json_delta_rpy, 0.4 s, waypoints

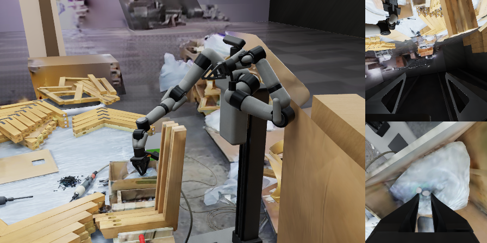R 500 55 95, -9 12 -99, 64 77 4, 25. L 239 226 599, 92 -2 -38, 12 97 22, 89. Camera 887 1776 1006, -31 -89 -34, -94 33 0

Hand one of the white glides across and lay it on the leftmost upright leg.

{"right": {"position": {"x": 0.0, "y": 2.8, "z": -0.2}, "rotation": {"roll": 0.1, "pitch": 0.1, "yaw": -0.1}}}
